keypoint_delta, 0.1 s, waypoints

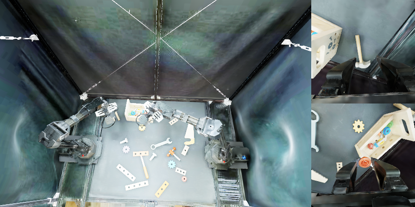R -14 1073 435, -20 97 13, -67 -23 71, 31. L -311 1147 477, 5 100 8, -91 8 -41, 52. Camera 1246, 1 90 44, 100 -2 0

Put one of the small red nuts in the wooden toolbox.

R484491509473491529512504482 L500500499501500502500498502
